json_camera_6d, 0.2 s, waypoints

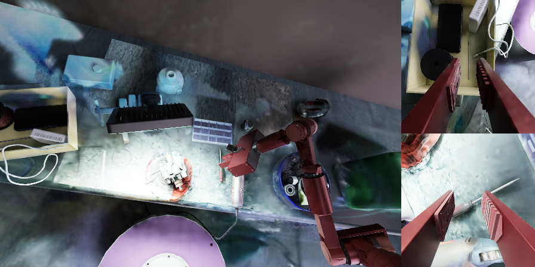R 91 109 737, -57 38 73, 41 -64 65, 29. L -573 -24 414, 24 22 95, 27 92 -28, 17. Base. Head -20 72. Camera 744, 23 -34 -91
{"right": {"position": [0.091, 0.109, 0.737], "rotation": [-0.712, -0.670, -0.208, 0.409, -0.638, 0.653], "gripper": 0.029}, "left": {"position": [-0.573, -0.024, 0.414], "rotation": [0.934, -0.319, -0.161, 0.267, 0.922, -0.281], "gripper": 0.017}, "base": [0.000, 0.000, 0.000], "head": [-0.350, 1.249]}

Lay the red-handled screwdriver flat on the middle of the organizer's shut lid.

{"right": {"position": [0.087, 0.118, 0.738], "rotation": [-0.667, -0.741, -0.079, 0.528, -0.546, 0.650], "gripper": 0.030}, "left": {"position": [-0.573, -0.024, 0.414], "rotation": [0.934, -0.320, -0.159, 0.267, 0.922, -0.281], "gripper": 0.016}, "base": [0.000, 0.000, 0.000], "head": [-0.348, 1.248]}
